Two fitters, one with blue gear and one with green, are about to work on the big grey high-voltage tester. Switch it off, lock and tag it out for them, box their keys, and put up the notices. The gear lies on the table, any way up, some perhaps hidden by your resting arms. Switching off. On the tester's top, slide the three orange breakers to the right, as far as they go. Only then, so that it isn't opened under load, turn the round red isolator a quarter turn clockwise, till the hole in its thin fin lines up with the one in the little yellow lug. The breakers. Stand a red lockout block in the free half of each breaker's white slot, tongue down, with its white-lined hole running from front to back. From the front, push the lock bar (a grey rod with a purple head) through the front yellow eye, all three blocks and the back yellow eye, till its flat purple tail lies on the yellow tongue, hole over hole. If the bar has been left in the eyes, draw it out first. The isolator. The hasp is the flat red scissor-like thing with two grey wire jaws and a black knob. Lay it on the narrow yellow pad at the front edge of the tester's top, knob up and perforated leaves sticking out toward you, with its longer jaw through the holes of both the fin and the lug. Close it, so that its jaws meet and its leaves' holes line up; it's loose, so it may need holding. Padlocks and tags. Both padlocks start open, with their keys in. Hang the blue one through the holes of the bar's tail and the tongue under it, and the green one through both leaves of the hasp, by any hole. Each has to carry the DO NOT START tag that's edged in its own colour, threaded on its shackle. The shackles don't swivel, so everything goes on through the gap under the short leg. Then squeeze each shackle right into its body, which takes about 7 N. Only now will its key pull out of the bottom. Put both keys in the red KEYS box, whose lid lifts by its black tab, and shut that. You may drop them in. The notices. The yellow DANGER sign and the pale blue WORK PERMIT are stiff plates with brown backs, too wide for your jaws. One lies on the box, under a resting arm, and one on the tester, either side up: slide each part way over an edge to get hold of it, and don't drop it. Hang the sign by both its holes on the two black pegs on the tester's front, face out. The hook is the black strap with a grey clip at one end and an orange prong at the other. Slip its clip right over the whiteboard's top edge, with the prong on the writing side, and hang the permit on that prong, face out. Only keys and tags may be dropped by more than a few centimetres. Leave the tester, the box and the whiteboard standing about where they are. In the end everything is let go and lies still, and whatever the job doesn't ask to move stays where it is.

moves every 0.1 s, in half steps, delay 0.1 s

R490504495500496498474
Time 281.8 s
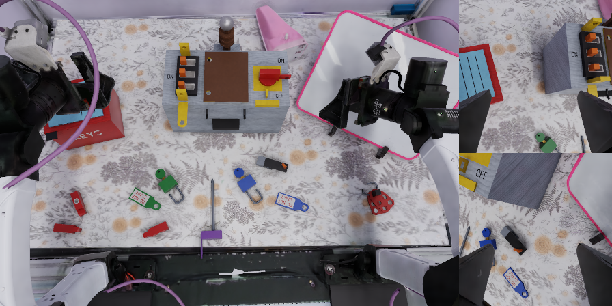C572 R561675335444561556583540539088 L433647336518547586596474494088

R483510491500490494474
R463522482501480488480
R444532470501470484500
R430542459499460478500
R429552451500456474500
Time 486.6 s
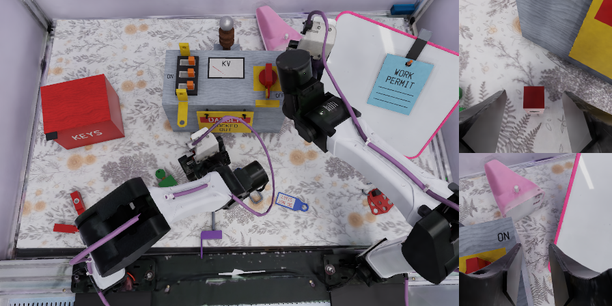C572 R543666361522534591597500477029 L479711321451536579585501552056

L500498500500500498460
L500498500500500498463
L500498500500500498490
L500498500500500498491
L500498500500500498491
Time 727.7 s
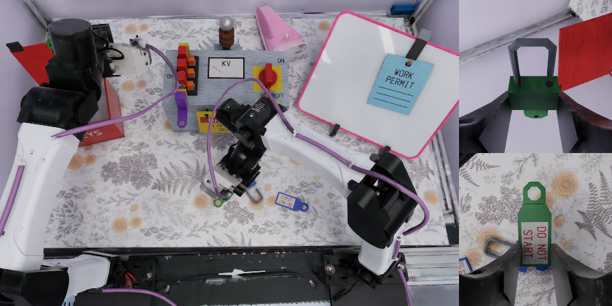C572 R504698297457578454423496564033 L427641356477546586505589454042

R570426531500540502490 L560480534544484475490
R572426531500542502490 L562480530544484473490
R565436524500536502490 L556484526540486474490
R571442525498540502490 L563490520540486470490
R575448525498542502490 L567494516542486467490
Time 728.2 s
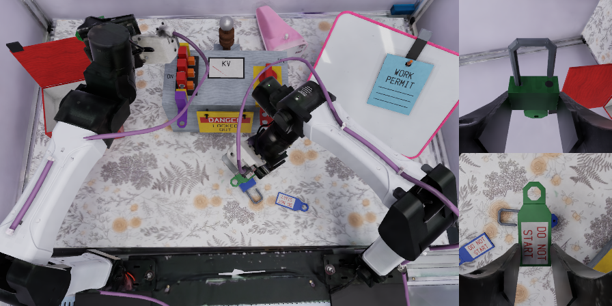C572 R515689304448577465439495579033 L439639360479532592516594471042

R567460518496536500490 L557496512536488470490
R569462524498540500490 L566500506536488466490
R568466526498540500490 L568500502538488462490
R559474520498534500490 L556500500534488466490
R566476526500538498490 L565508494534490462490
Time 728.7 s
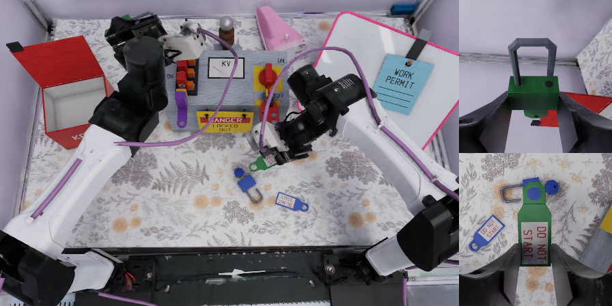C572 R528685309441577476460498592033 L452639361481519596531594488042

R572480531500542498490 L565508490535490458490
R560482526502536498490 L549506489530490462490
R564478536506540498490 L559506482531492458490
R563474544512542499490 L560504478533492454490
R547470545514540499490 L566504468536492446490
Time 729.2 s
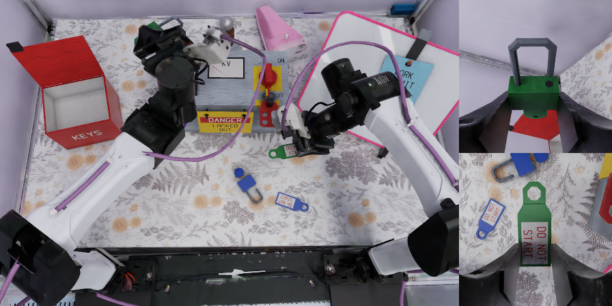C572 R540684314437577488484503599033 L466641358482507598550587503042

R531464544516534499490 L577506463536496444490
R498462534516522499490 L569508456534496440490
R477466523514512497490 L561508454532496438490
R479468519514508497490 L559518450528496438490
R489468519514506497490 L559530448526498438490
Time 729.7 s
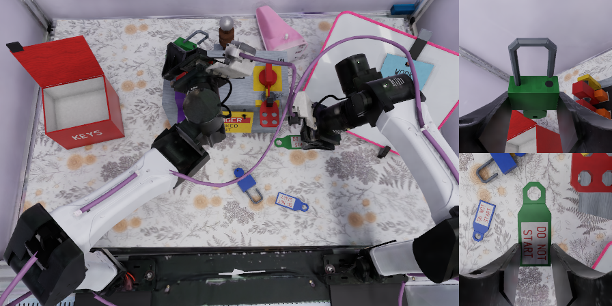C572 R541683317436577497497502600033 L481642349484495599573567515042

R503470522516506497490 L545532461519496451490
R507472522516506497490 L538546462513496457490
R507474522516504497490 L534554462511496459490
R507472520516504499490 L541566455509498458490
R505474518514502499490 L534556464506498468490
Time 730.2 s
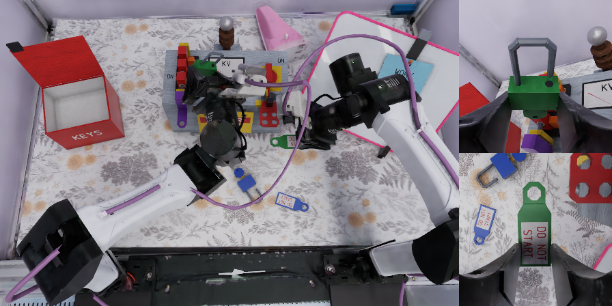C572 R540682318437578499499501600033 L489648342483491598585548520042

R505480512512502499490 L530560468504498472490
R503490508506502498490 L524564467502498474490
R504500502 L527574462502498474490
R502504500 L535588456500500476490
L533590454499500478490
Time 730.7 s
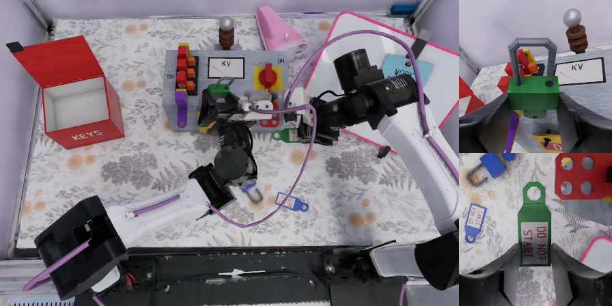C572 R541678320437578504500495600033 L496660335483493598591536519042

L527586458499500478490
L525584455499502478490
L525582455499502478490
L527584454499504478490
L537582452500506476490
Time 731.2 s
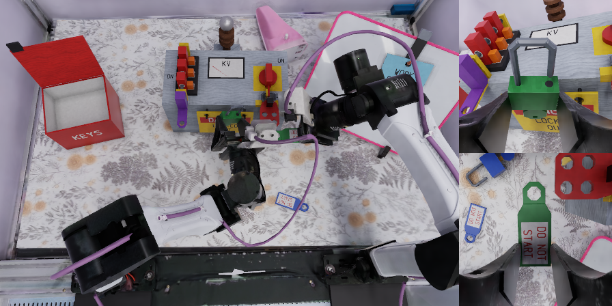C572 R541678320437578504500495600033 L502675327485495599595528516042

L543580453502510472490
L545570457502512470490
L548556463504514468490
L548538469504516466490
L546526477504514468490
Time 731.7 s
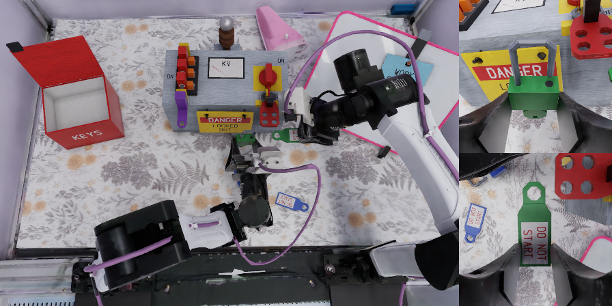C572 R541678320437578504500495600033 L511687319492496600599515508042

L535516484504512474490
L534508496503512478490
L534502504503512482490
L536498506503512484490
L531494510503510488490
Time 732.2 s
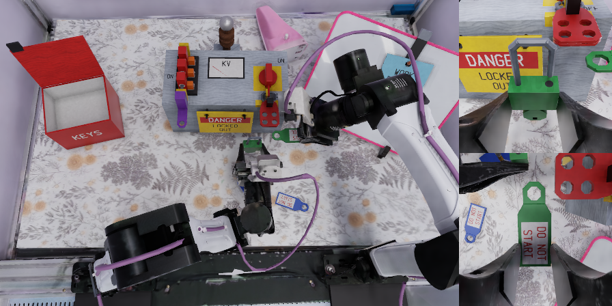C572 R541679320438578504500495600033 L515688318496496600600503504042

L525494516501508492490
L519496517500506496490
L517496519500506498490
L513492523
L511492519
